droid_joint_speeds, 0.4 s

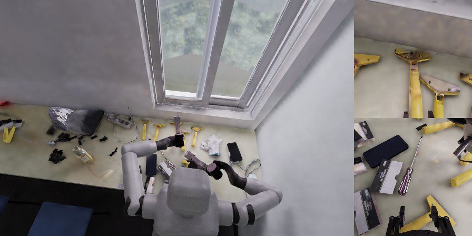R joints 36 52 -67 -132 65 47 -18, 305 3 126, 35 61 -71, 87 -50 0, 47. L joints -76 22 102 -82 -133 0 64, 547 74 57, 55 5 -83, 19 -98 6, 37. Camera -99 48 1328, 54 3 -84, 8 -100 1

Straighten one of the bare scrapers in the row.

[0.00, 0.00, 0.00, 0.00, 0.00, 0.00, 0.00, 0.33, 0.13, -0.01, -0.10, 0.13, 0.12, 0.09, -0.08, 0.48]
